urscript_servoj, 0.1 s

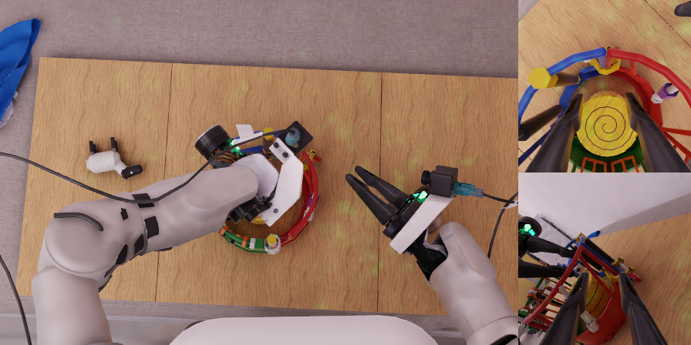R joints -17 -31 36 20 73 34 -2, 303 -111 112, 71 71 -3, 48 -51 -72, 26. L joints -81 20 -105 10 -88 18 30, 313 -7 122, 34 -40 -85, -76 -65 0, 37. Camera 141 26 1058, 18 0 -98, -3 -100 0
servoj([-0.3023, -0.5376, 0.6342, 0.3486, 1.2785, 0.5861, -0.0419]) # right
rq_move(96) # right
servoj([-1.4122, 0.3548, -1.8385, 0.1761, -1.5385, 0.3197, 0.5314]) # left
rq_move(29) # left

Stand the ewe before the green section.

rq_move(101) # right
servoj([-1.4532, 0.4117, -1.8411, 0.1007, -1.5281, 0.3239, 0.5483]) # left
rq_move(30) # left
